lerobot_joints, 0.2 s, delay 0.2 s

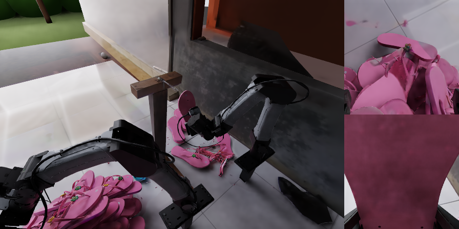R joints 51 92 32 14 56 30, 309 -51 280, 89 -23 -40, -17 -97 18, 69. L joints 66 115 97 -35 0 0, 218 692 345, 24 55 -80, 91 -41 0, 98. Camera -203 414 906, 64 -42 -64, -55 -83 0
{"right_j1.pos": 50.9, "right_j2.pos": 91.6, "right_j3.pos": 31.6, "right_j4.pos": 13.8, "right_j5.pos": 56.3, "right_j6.pos": 29.8, "right_grip.pos": 70, "left_j1.pos": 65.6, "left_j2.pos": 115.4, "left_j3.pos": 97.1, "left_j4.pos": -35.0, "left_j5.pos": -0.1, "left_j6.pos": 0.1, "left_grip.pos": 100}

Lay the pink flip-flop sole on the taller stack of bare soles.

{"right_j1.pos": 38.1, "right_j2.pos": 101.9, "right_j3.pos": 42.3, "right_j4.pos": 5.1, "right_j5.pos": 39.4, "right_j6.pos": 32.0, "right_grip.pos": 51, "left_j1.pos": 65.6, "left_j2.pos": 115.4, "left_j3.pos": 97.1, "left_j4.pos": -35.0, "left_j5.pos": -0.1, "left_j6.pos": 0.1, "left_grip.pos": 100}
